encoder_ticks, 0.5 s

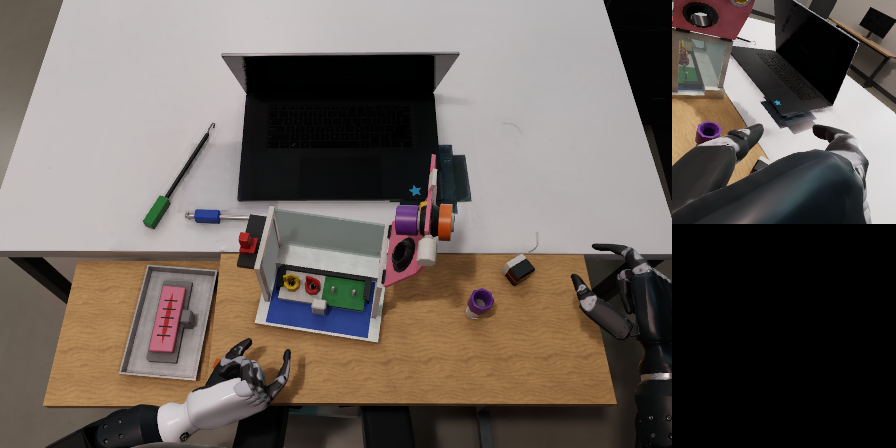R joints -10 -39 -3 -8 -6 7 3, 465 -328 188, 62 73 -28, 77 -50 39, 42, tips 11 89 164, 11 151 178, -5 101 117, -19 108 113, -38 117 110. L joints -13 46 -53 -17 132 13 18, 340 105 83, 96 -22 -19, -20 -97 10, 51, tips 10 96 159, 11 167 162, 26 112 111, 34 109 111, 57 108 108. Camera 133 -19 880, 47 4 -88, 9 -100 0
1937,1605,2015,1962,1977,2123,2080,42,11,89,164,11,151,178,-5,101,117,-19,108,113,-38,117,110,1895,2572,1450,1850,3554,2199,2248,51,10,96,159,11,167,162,26,112,111,34,109,111,57,108,108

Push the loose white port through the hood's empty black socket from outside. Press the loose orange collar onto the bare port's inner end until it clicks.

1898,1558,2079,1978,1936,2128,2146,49,10,89,164,11,151,178,-5,101,117,-19,108,113,-38,117,110,2008,2657,1516,1865,3579,2270,2358,60,10,95,159,11,169,162,26,112,111,34,109,111,57,108,108
